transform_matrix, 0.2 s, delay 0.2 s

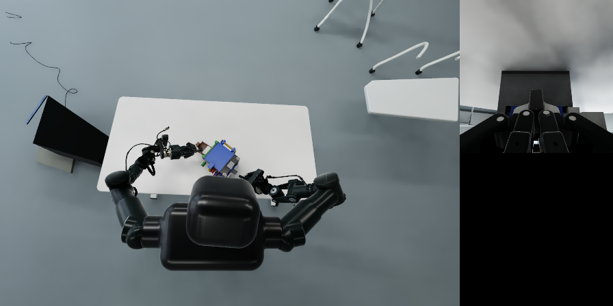R 275 -113 68, 44 56 -71, -79 62 0, 3. L 411 109 117, 25 -89 -38, 24 -32 92, 0. Camera 10 -45 1283, 31 0 -95, 2 -100 1
right matrix: -0.433 -0.788 0.438 0.275 -0.558 0.615 0.557 -0.113 -0.708 -0.004 -0.706 0.068; gripper: 0.003
left matrix: 0.938 0.236 0.253 0.411 0.321 -0.319 -0.892 0.109 -0.129 0.918 -0.375 0.117; gripper: 0.000

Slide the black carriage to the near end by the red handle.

right matrix: -0.432 -0.789 0.437 0.275 -0.559 0.614 0.557 -0.113 -0.708 -0.004 -0.706 0.067
left matrix: 0.960 0.047 0.276 0.384 0.273 -0.382 -0.883 0.127 0.064 0.923 -0.379 0.149; gripper: 0.029
